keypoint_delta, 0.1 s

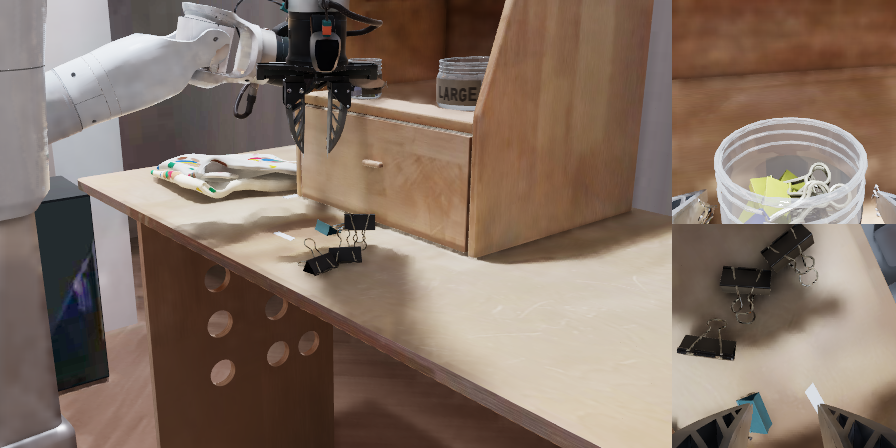R -28 191 946, 0 100 1, -99 0 -17, 29. L 40 130 1141, 88 25 40, 41 0 -91, 74. Camera 323, 0 29 96, 100 1 0

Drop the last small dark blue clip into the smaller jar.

R500500500504500501495500499 L492498496501499496498499504
